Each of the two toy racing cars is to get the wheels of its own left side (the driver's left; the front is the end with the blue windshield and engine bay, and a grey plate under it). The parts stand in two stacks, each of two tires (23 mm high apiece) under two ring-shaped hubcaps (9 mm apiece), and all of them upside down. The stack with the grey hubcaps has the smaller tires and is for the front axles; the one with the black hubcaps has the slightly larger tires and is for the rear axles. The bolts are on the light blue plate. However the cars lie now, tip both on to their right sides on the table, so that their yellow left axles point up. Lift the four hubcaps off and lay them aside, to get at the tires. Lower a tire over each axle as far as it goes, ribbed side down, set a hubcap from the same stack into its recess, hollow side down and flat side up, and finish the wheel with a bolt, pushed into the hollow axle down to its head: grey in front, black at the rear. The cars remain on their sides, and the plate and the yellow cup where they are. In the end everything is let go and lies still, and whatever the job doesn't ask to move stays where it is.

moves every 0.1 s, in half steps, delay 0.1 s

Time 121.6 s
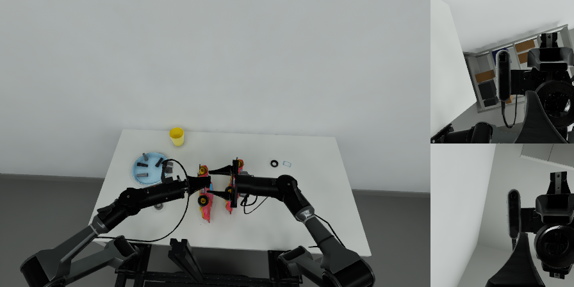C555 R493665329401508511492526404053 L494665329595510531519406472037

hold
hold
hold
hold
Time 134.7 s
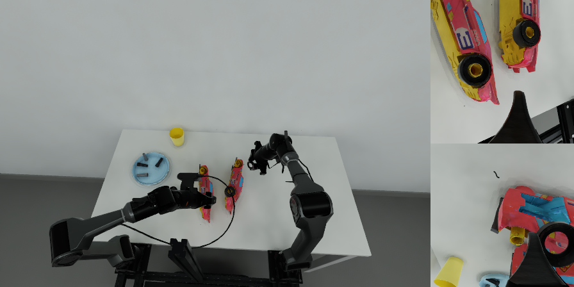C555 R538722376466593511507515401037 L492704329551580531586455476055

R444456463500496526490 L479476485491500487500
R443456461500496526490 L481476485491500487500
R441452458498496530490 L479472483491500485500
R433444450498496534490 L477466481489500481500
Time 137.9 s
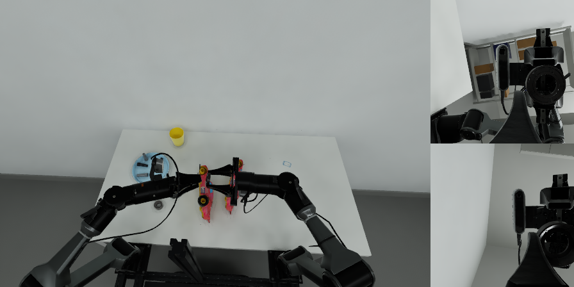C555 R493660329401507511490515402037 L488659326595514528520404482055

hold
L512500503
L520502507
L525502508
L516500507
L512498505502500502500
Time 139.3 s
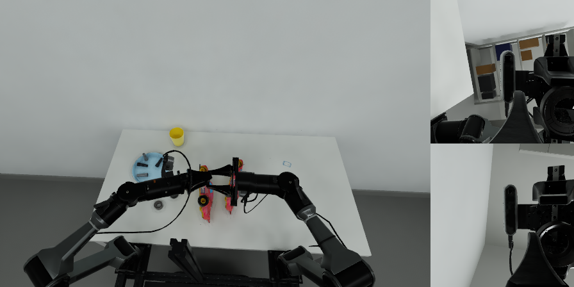C555 R493660329401506510491515402037 L495662330595516528521404483055

hold
hold
L500496498502500500470
L500498498502500500470
L500500498500500502482
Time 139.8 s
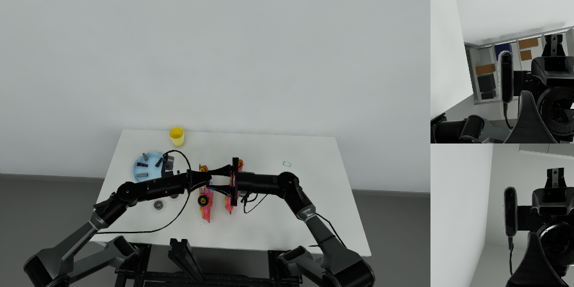C555 R493660329401507510491515402037 L495661330595515528521404482040

L500506500500500502489
L500504500500500502489
L500504500500500502489
L500504500
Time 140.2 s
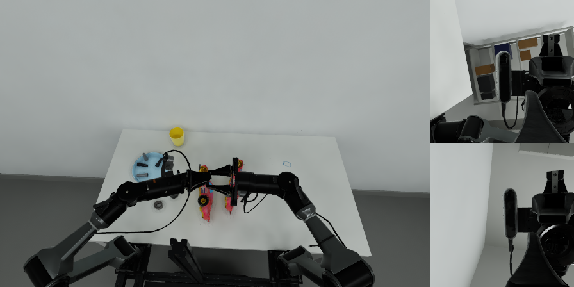C555 R493660329401507510492515402037 L495660329595515528521404482037

L500504500
L500504500
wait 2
R500500500500502500518
R500500500500502500518
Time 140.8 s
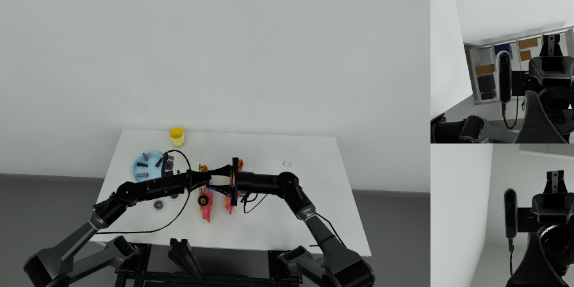C555 R493660329401507510491515402039 L495660329595515528521404482037

R500500500500500500513
hold
hold
hold
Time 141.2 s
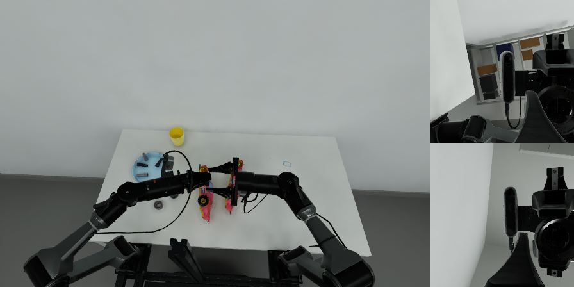C555 R493660329401506510491516402053 L495661330594516528522404481037

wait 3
R524500499 L490500497
R550500497 L480502495500500502490
R544500493 L476518494501500516490
R525506488 L473528492504498526490
R507510490 L478544493508498538490
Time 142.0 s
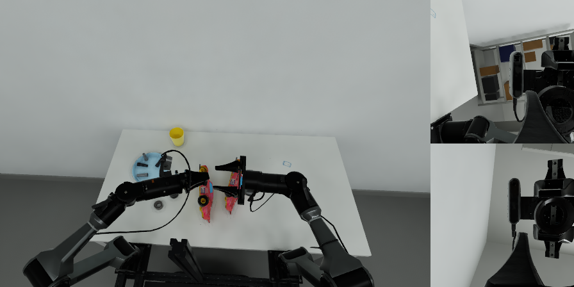C555 R498658329401505511490516402053 L493664330593520529526405483037

R504510494 L482548497513496541490
R502510494 L484548503515496543490
R502508494 L484550507513494543490
R502508496 L485550513513494543490
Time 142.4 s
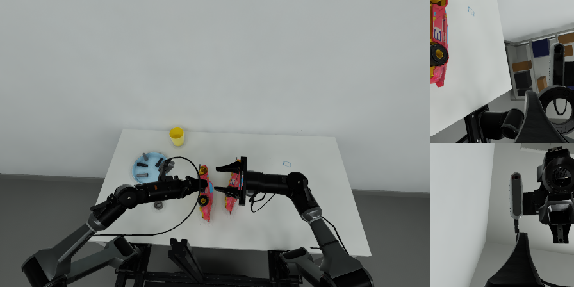C555 R499659329401505510490516402053 L490672329587538531545413481037

R502504498 L487556513513492543490
L489560515513492545490
L489562515513492547490
L489564517513490547490
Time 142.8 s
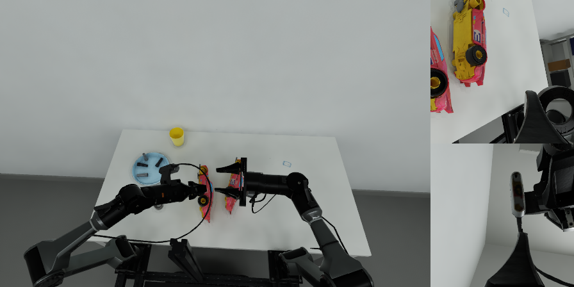C555 R499660328401506510491515402053 L488684330573558536567430478037

L491566517513490547490
L491564515515488545490
L493564514517488545490
L493564510519488545490
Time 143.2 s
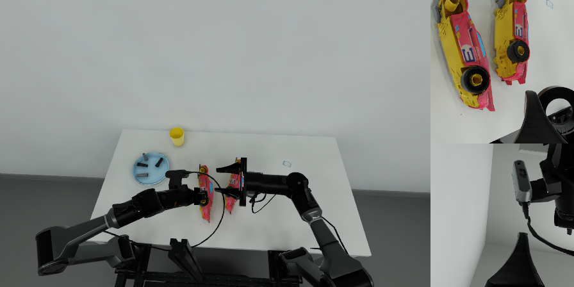C555 R499660328401506510491515402053 L487697331553573542585452477037

L493564508521486545490
L492568504521486545490
L492572502521484547490
L490568499521486543490
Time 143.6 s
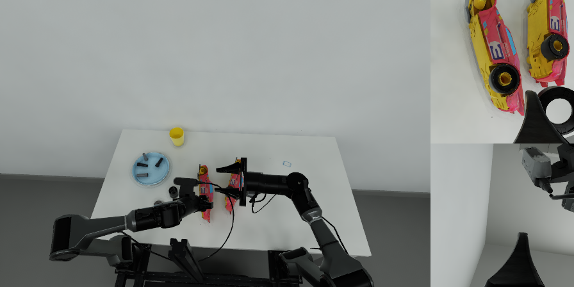C555 R499660328401506510491515402053 L487708331531580551595477479037

L490560497520486537490
L490546499520490529490
L490526503515492519490
L493520508513494515490
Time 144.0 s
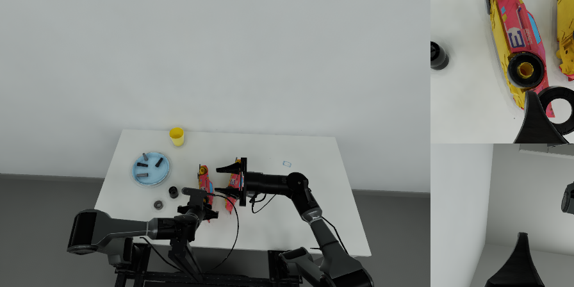C555 R499660328401506510491515402053 L486719329513580559598497483037

L493518512511494513490
L495518512511494513490
L495516512511496511490
L495512512511496509490
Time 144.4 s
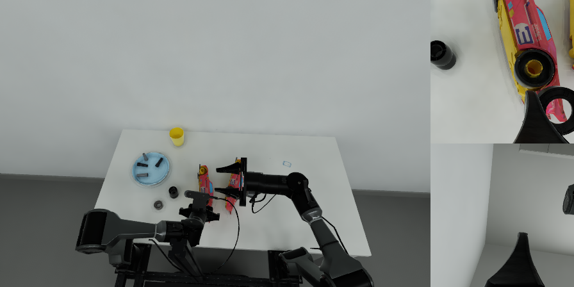C555 R499660328401506510491515402053 L486723329506579561599504485037

L495508516508498505490
L493506518508498505490
L495504520506498504490
L497500518506498502490
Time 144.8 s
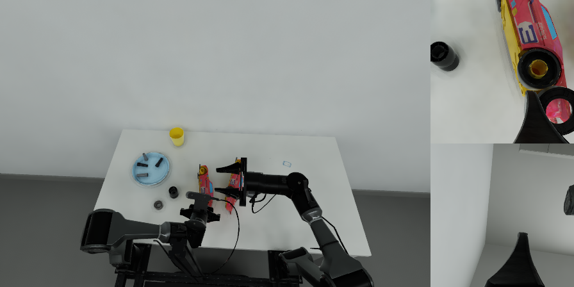C555 R499660328401506510491515402053 L486725330503578563599507486037

L499498514
L501496512
L501496510
L499496510
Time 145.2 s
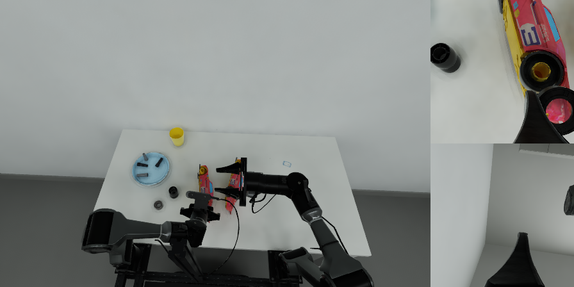C555 R499660328401506510491515402053 L485725331503577563599508486037

L501496510
L500496508
L500498504
hold
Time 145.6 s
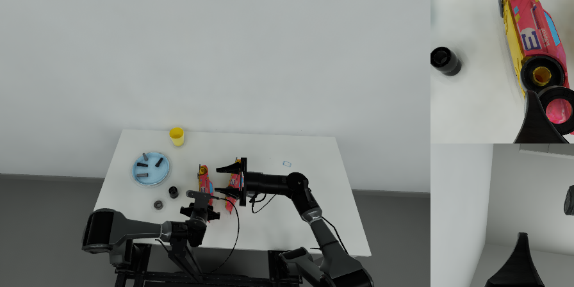C555 R499660328401506510491515402053 L485725332503576565599508486037

hold
hold
L500504508
L501506516
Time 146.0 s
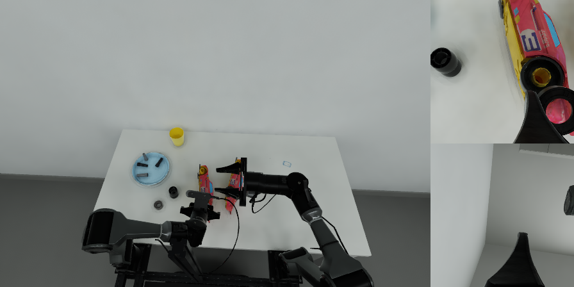C555 R499660328401506510491515402053 L485725332503576565599508487037

L504510530
L504512538
L504510532500500500490
L506510528
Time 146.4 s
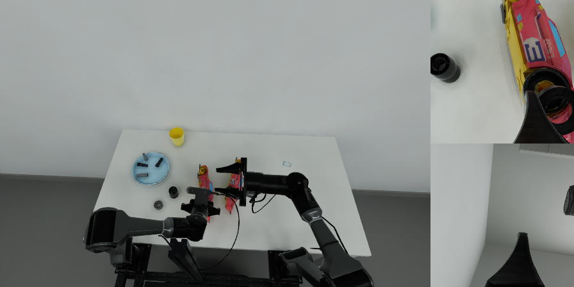C555 R499660328401506510491515402053 L486727337502576565599507488037

L505510524
L505510522
L505510516
L502512508
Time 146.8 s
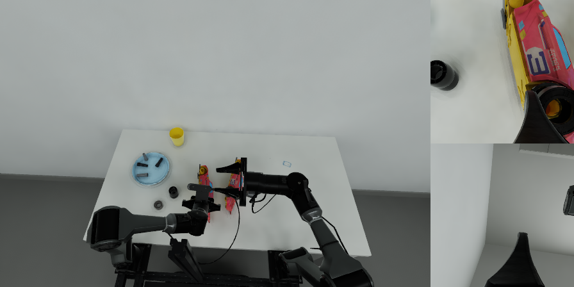C555 R499660328401506510491515402053 L486729341502576565599507489037

L502512502
L500512498
L500506496
L500504494
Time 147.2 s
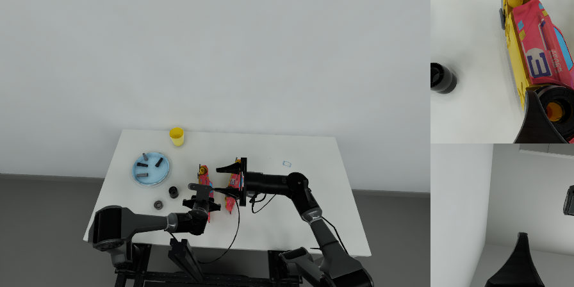C555 R499660328401506510491515402053 L486730341502576565599508488037

L500504492
L500504492
L499504490
L498504492
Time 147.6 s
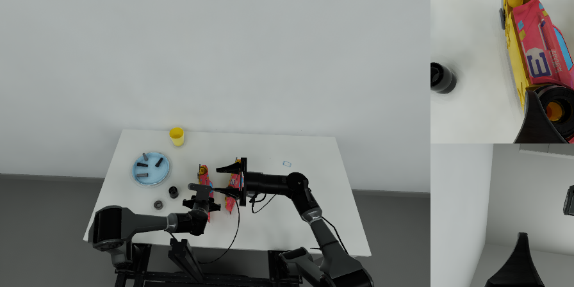C555 R499660328401506510491515402053 L486730341502576565599507488037

L498504492
L498504494
L498504494
L498504494
L498502496
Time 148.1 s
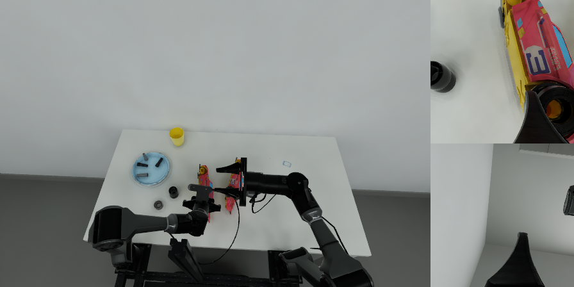C555 R499660328401506510491515402053 L486731341503576565599507488037

hold
hold
L500500498500500500514
L500498498500500498512
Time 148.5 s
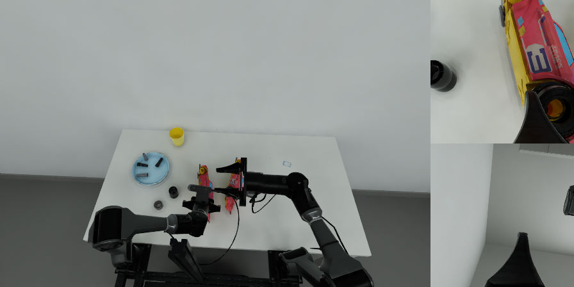C555 R499660328401506510491515402053 L486731341502576565599508487038

L500498500500500498508
hold
hold
hold
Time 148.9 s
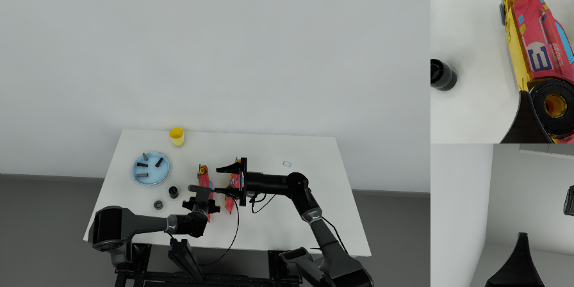C555 R499660328401506510491515402053 L486731340502576565599508487047

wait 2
L502486498
L500472492
L478464501496498498516
L459458513490498501516
L439474526486500501508
L426496537484500501500
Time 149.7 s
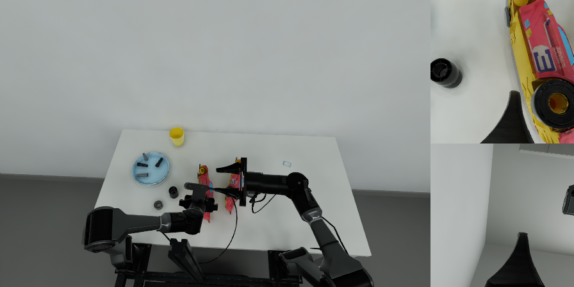C555 R499660328401506510491515402053 L482727341503578562599506488062

L422512539484500499500
L451512525488502499500
L455518525490504499500
L452526527490504497500
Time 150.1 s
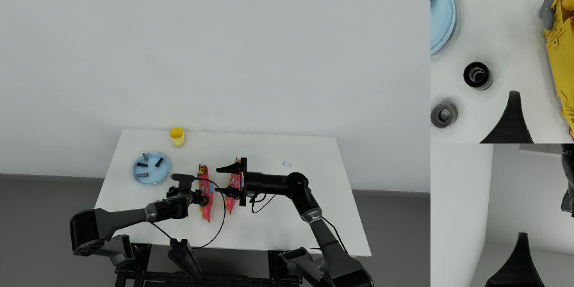C555 R499660328401506510491515402053 L471727346501583556599506491062

L438534532488504497500
L457524523490504497500
L463522518492504497500
L465522518494504496500
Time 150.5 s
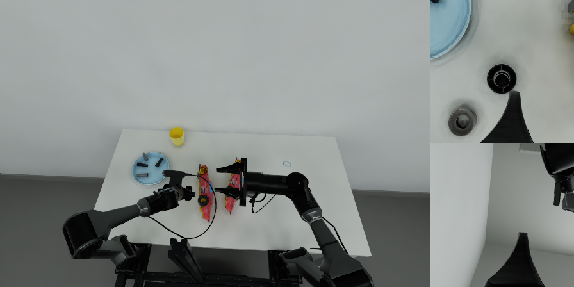C555 R499660328401506510491515402053 L461732351501587550599504491062

L463524518494502496500
L467522516496502498500
L475518514496502496500
L485512511
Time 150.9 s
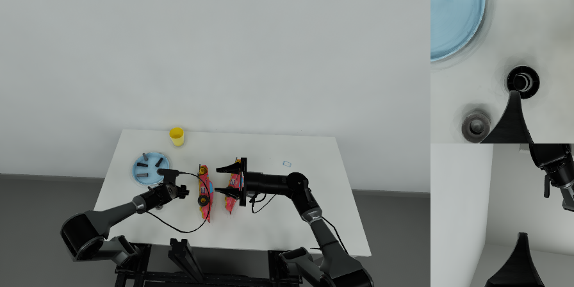C555 R499660328401506510491515402053 L454736353502588547600502491062

L489510509
L490508507
L490510507
L490508507498502498500
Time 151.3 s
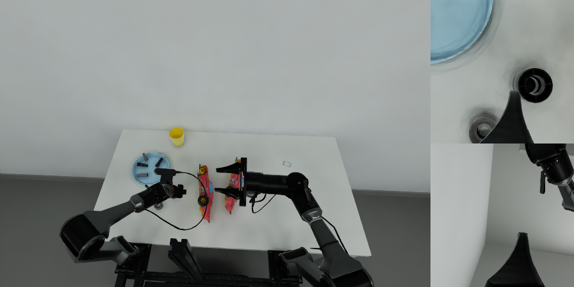C555 R499660328401506510491515402053 L451738354503589546600501491062

L490508507
L490510507
L494508504
L498506504
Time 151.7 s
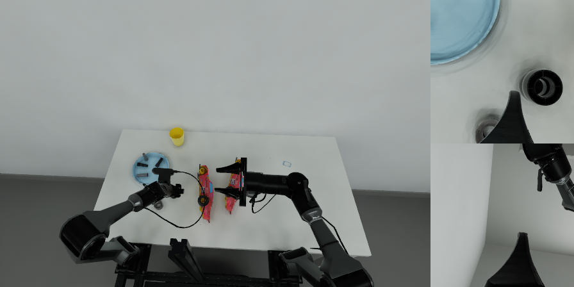C555 R499660328401506510491515402053 L449739355503589545600501491062

L502504502
L504504502
L504504502
L504504502
L502504502
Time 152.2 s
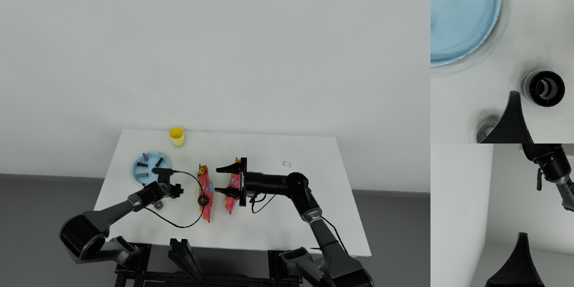C555 R499660328401506510491515402053 L449739356504589545600500491062

hold
hold
hold
hold
